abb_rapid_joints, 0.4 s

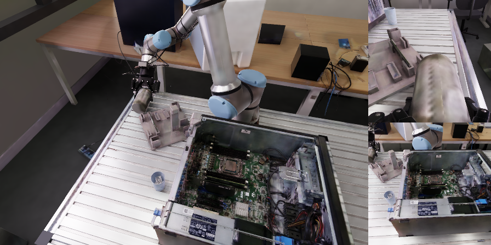R joints -32 -65 114 -101 -52 41, 46 -488 34, 76 7 -64, 8 -100 -1, 75. Camera 766 -83 725, -66 -18 -73, -26 97 0
MoveAbsJ [-31.9,-65.5,114.0,-101.3,-52.0,40.7], vmax, fine, tool0;
g_MoveTo 75.3;

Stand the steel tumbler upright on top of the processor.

MoveAbsJ [-32.0,-73.8,110.7,-89.9,-52.1,40.7], vmax, fine, tool0;
g_MoveTo 60.2;
